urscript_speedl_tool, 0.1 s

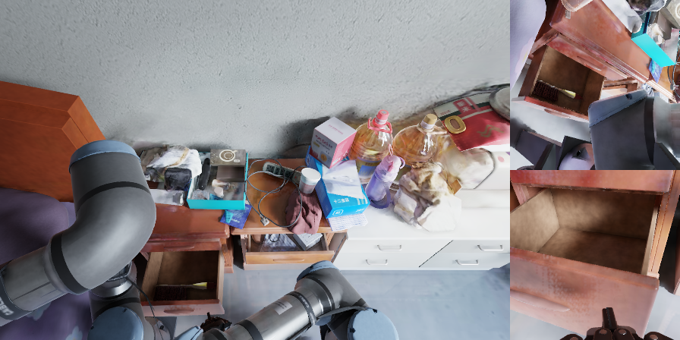R -195 1119 217, -34 57 75, 93 7 37, 0. L -550 659 183, 49 76 43, 74 -62 25, 88. Camera 1299, -1 77 64, 100 2 0

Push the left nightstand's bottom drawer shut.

speedl(in_tool([-0.009, 0.004, 0.048, 0.00, 0.00, 0.00]), a=5) # right
rq_move(255) # right
speedl(in_tool([0.000, 0.000, 0.000, 0.00, 0.00, 0.00]), a=5) # left
rq_move(0) # left
